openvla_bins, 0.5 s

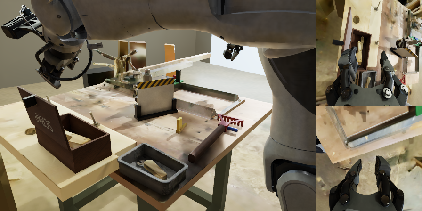R 383 -253 1262, -36 92 14, -50 -32 81, 34. L -250 -83 597, -42 36 83, 51 -67 55, 54. Camera 427, 0 -93 -37

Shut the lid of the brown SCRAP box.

128 128 128 128 128 128 73 110 134 96 191 120 96 115
